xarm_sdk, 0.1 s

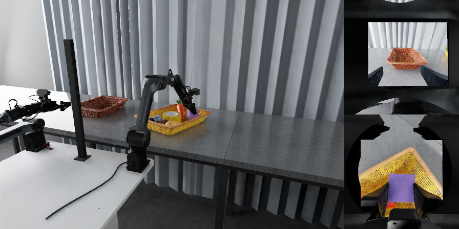R 476 -431 69, 26 -44 -86, -84 -54 3, 49. L 185 276 129, 99 -7 -9, -6 -100 4, 100. Camera -857 -723 493, 91 29 -31, 31 -95 1
right.set_servo_cartesian([476.1, -430.7, 68.9, 178.3, -30.8, -56.3])
right.set_gripper_position(416)
left.set_servo_cartesian([185.1, 275.7, 128.6, 154.7, -84.0, 21.5])
left.set_gripper_position(850)

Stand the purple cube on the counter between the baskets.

right.set_servo_cartesian([474.8, -430.2, 95.5, 178.7, -31.0, -56.0])
right.set_gripper_position(230)
